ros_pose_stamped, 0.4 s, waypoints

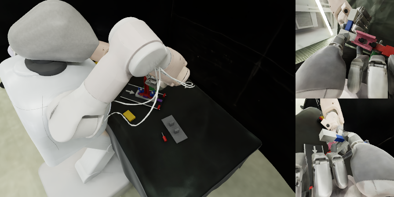R 390 -32 280, -26 96 -11, 4 12 99, 31, tips -47 -77 199, -43 -115 198, -22 -78 97, -3 -80 91, 16 -85 80. L 412 17 240, -31 -86 41, 64 -51 -58, 33, tips -45 76 196, -43 118 197, -25 78 97, -3 80 93, 15 86 83. Camera -18 -594 950, 36 49 -79, 80 -61 -1
right_pose: {position: {x: 0.3896, y: -0.0319, z: 0.2802}, orientation: {x: 0.071, y: -0.740, z: -0.660, w: 0.109}}
right_gripper: {position: 0.0307}
right_thumb: {thumb_x: -0.0467, thumb_y: -0.0769, thumb_z: 0.1992}
right_index: {index_x: -0.0429, index_y: -0.1145, index_z: 0.1978}
right_middle: {middle_x: -0.0218, middle_y: -0.0783, middle_z: 0.0973}
right_ring: {ring_x: -0.0026, ring_y: -0.0796, ring_z: 0.0907}
right_little: {little_x: 0.0157, little_y: -0.0855, little_z: 0.0802}
left_pose: {position: {x: 0.4122, y: 0.0167, z: 0.2401}, orientation: {x: 0.312, y: 0.444, z: -0.810, w: 0.222}}
left_gripper: {position: 0.0334}
left_thumb: {thumb_x: -0.0449, thumb_y: 0.0760, thumb_z: 0.1961}
left_index: {index_x: -0.0434, index_y: 0.1183, index_z: 0.1966}
left_middle: {middle_x: -0.0246, middle_y: 0.0784, middle_z: 0.0975}
left_ring: {ring_x: -0.0029, ring_y: 0.0801, ring_z: 0.0934}
left_little: {little_x: 0.0150, little_y: 0.0855, little_z: 0.0829}

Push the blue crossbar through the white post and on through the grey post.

right_pose: {position: {x: 0.3907, y: -0.0382, z: 0.2803}, orientation: {x: 0.071, y: -0.739, z: -0.660, w: 0.110}}
right_gripper: {position: 0.0335}
right_thumb: {thumb_x: -0.0466, thumb_y: -0.0770, thumb_z: 0.1991}
right_index: {index_x: -0.0428, index_y: -0.1144, index_z: 0.1977}
left_pose: {position: {x: 0.4123, y: 0.0168, z: 0.2401}, orientation: {x: 0.312, y: 0.444, z: -0.810, w: 0.222}}
left_gripper: {position: 0.0355}
left_thumb: {thumb_x: -0.0448, thumb_y: 0.0762, thumb_z: 0.1961}
left_index: {index_x: -0.0431, index_y: 0.1174, index_z: 0.1964}
left_middle: {middle_x: -0.0247, middle_y: 0.0784, middle_z: 0.0974}
